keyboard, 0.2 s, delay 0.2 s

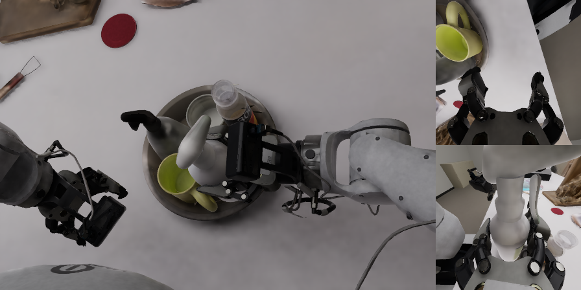R -189 621 180, -99 6 8, 8 0 100, 74. L -400 709 129, 21 97 -15, -58 0 -82, 96. Camera 859, -25 92 31, 97 26 0

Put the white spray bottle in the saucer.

R> x23
